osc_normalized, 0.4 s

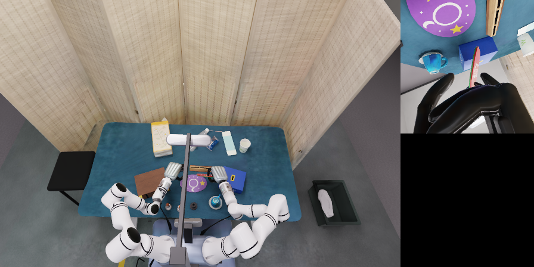R 405 -106 152, 3 75 -66, 98 11 16, 7, tips -17 106 101, -41 119 136, -43 79 93, -54 79 74, -68 84 61. L 431 44 151, 2 -80 -59, 92 -22 33, 34, tips 31 93 120, 53 124 136, 49 78 87, 63 78 74, 72 83 55. Camera -123 -33 1402, 56 -2 -83, 0 -100 2

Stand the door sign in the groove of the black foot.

[0.072, 0.240, -0.033, 0.085, 0.243, 0.077, 1.00, 0.000, 0.000, 0.000, 0.000, 0.000, 0.000, 0.000, 0.000, 0.000, 0.000, 0.000, 0.000, 0.000, 0.000, 0.000, 0.000, 0.000, 0.000, 0.000, 0.000, 0.000, 0.22, 0.000, 0.000, 0.000, 0.000, 0.000, 0.000, 0.000, 0.000, 0.000, 0.000, 0.000, 0.000, 0.000, 0.000, 0.000]
